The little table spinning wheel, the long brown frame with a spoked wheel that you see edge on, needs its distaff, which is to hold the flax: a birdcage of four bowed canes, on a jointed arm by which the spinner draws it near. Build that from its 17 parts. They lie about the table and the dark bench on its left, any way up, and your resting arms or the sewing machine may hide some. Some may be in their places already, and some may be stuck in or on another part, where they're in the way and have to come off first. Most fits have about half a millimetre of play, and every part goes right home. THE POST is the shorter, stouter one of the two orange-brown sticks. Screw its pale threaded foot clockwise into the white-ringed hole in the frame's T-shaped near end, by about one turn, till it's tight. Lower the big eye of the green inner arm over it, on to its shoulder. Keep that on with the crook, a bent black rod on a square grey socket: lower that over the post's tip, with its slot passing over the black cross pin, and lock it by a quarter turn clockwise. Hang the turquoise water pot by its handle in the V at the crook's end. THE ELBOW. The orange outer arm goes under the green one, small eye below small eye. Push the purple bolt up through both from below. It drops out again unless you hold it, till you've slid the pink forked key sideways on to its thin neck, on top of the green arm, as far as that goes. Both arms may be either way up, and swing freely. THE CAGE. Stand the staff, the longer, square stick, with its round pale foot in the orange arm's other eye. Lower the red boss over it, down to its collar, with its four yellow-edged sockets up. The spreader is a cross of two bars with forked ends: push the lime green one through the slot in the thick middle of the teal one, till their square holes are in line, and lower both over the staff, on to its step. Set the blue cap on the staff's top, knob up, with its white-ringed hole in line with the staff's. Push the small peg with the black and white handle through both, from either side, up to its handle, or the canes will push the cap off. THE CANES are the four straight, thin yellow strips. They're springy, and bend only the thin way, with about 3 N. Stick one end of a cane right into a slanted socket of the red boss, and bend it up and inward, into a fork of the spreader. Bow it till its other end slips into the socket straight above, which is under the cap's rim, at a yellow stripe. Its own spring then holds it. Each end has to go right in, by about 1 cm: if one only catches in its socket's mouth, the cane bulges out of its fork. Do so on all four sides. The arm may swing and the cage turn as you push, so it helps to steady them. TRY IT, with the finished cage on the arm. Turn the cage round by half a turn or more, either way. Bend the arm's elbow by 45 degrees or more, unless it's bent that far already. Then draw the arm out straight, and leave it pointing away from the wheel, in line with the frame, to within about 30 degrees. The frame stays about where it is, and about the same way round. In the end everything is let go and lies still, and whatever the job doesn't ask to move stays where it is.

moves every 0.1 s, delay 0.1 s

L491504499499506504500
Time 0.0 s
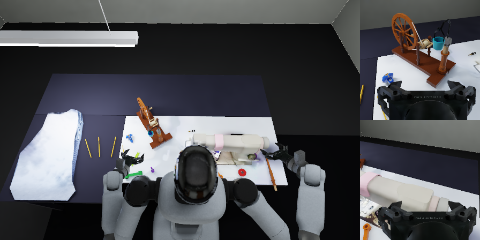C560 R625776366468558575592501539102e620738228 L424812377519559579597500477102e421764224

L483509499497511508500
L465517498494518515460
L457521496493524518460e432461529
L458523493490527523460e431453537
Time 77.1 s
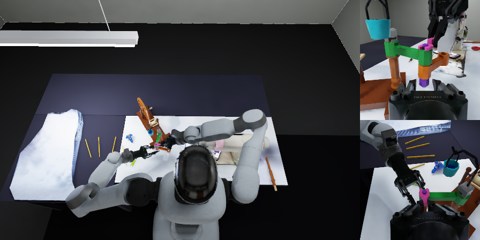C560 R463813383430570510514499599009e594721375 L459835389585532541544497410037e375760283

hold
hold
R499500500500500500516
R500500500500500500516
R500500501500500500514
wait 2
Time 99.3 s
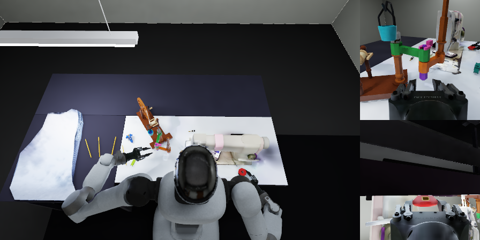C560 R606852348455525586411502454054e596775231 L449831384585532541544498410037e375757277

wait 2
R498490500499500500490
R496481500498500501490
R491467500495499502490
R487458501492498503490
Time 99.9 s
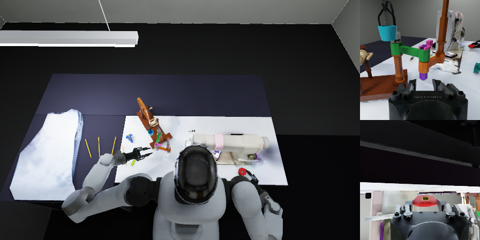C560 R604848348455528585411499454054e597771228 L449831384585532541544498410037e375757277

R476452501487496505490
R466451501481495508490
R459451501479495509490
R457451501479496509490
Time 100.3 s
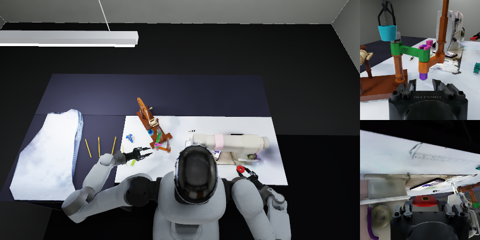C560 R594828348448544573414476454054e603753222 L449831384585532541544498410037e375757277

R458454500479496509490e529453502
R459455500479496508490e534458509
R460460498479496508490
R461460498480496508490
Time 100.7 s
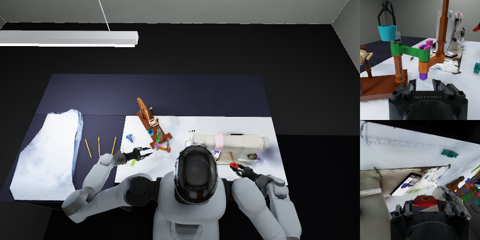C560 R580813348441557557420454463054e613738223 L449831384585532541544498410037e375757277

R464461499481497508490e537476524
R465460501481497508490e549458536
R467468497480496507490
R470471497482496506490
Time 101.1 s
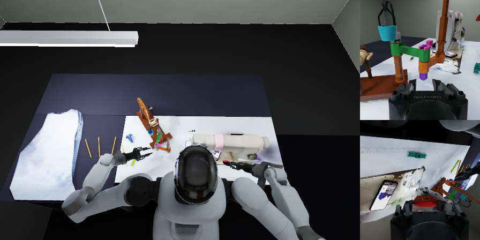C560 R566797348432562538428434478054e626727234 L449831384585532541544498410037e375757277

R471475497483498506490e534445551
R471477498483499506490
R469480501483500506490
R467482504482501507490e522490549
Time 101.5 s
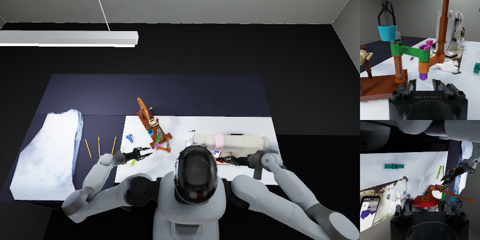C560 R554786348425562522436424496054e640710253 L449831384585532541544498410037e375757277

R461483508480503509490
R459484512479505509490
R452484515476506511490
R447483517474508513490
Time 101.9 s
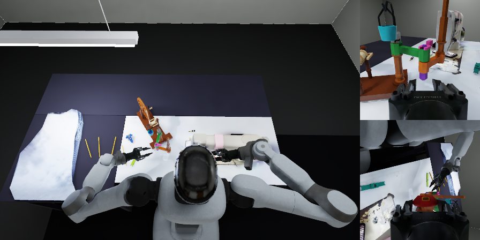C560 R538779351418557508447420526054e648713275 L449831384585532541544498410037e375757277

R442482518472509515490
R440482518470509516490
R439482519469509516490
R439482519469509516490e480567557
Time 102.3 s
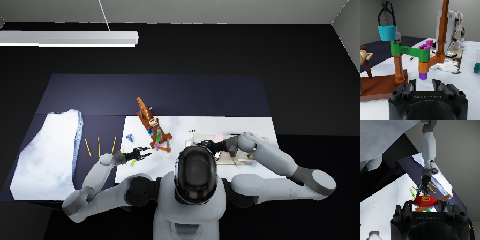C560 R514772358408540499469431565054e649734301 L449831384585532541544498410037e375757277

R441483520470510518490e474568543
R443484522470513522490
R458493524477515523490
R472501522484516523490
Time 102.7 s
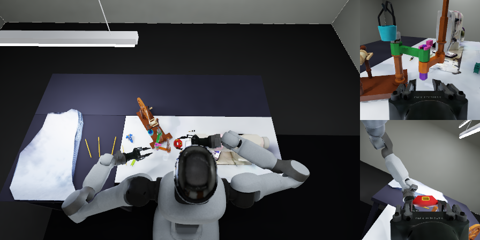C560 R491765366401514503497459591054e640758316 L449831384585532541544498410037e375757277

R482505519488515520490
R485507515490513518490e479540484
R488506514492512517490e477539483
R489506514492512516490
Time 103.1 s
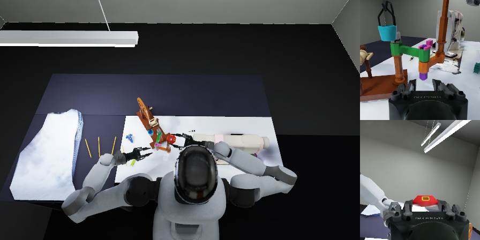C560 R483766373404488523525478594054e632773313 L449831384585532541544498410037e375757277

R490506513492510513490
R491506510493509512490
R494505508495507509490
R495506505496505507490
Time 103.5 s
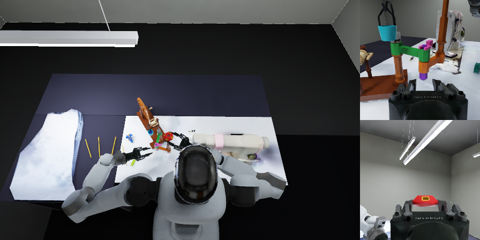C560 R479767377412472539542495591054e624785308 L449831384585532541544498410037e375757277

R498503504498503503490
R499504502
R500502502
hold
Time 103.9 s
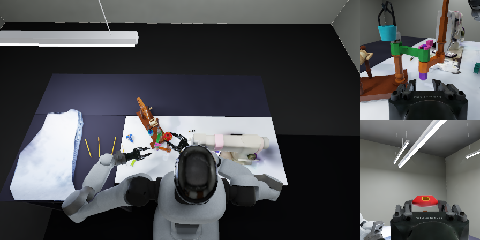C560 R478768378414471542544497590054e621788307 L449831384585532541544498410037e375757277

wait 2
R501502500500501501490
R502502500
R501505499
R501506500
R500508499
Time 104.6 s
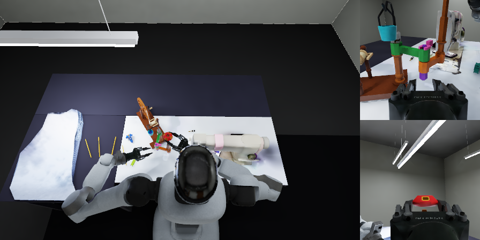C560 R479769378415470543545498589054e621788306 L449831384585532541544498410037e375757277

R499508499
R499509499
R500509499
R500506499
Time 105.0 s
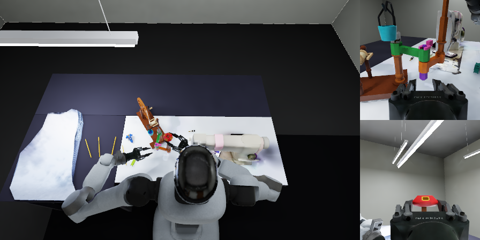C560 R479772378415470543546498589054e621788306 L449831384585532541544498410037e375757277

R499503499
hold
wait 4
R499513500
R499526500
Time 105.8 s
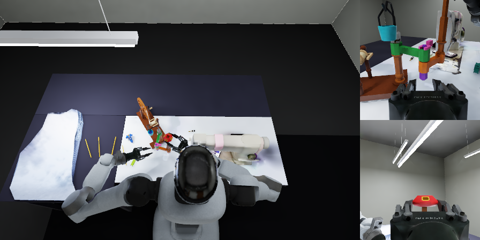C560 R479773378415470542545498589054e620789305 L449831384585532541544498410037e375757277

R499537501
R499537502e489511489
R499536502e487512488
R500535503
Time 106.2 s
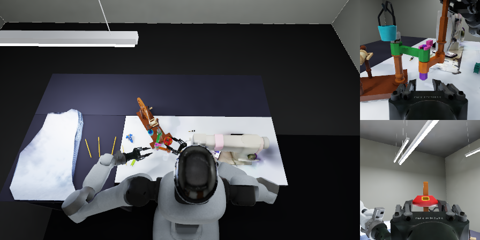C560 R478786377414469542545497589054e617792303 L449831384585532541544498410037e375757277

R500526503
R500517502
R500506501e495504494
R500502500e497503494
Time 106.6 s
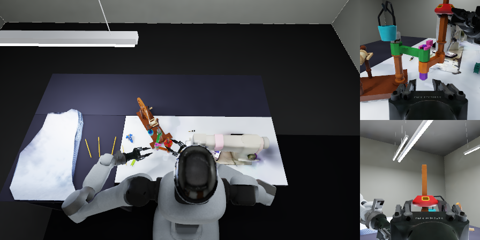C560 R478795378414470542545498589054e614794301 L449831384585532541544498410037e375757277

hold
hold
hold
R501502502500501500490
R501504501500501499490
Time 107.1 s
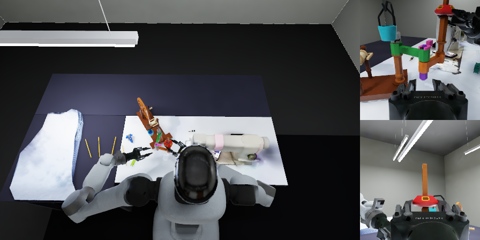C560 R478795378415470543545498589054e614795300 L449831384585532541544498410037e375757277

R500505501
R500506501
R500507501e494505493
R500506500e493505491
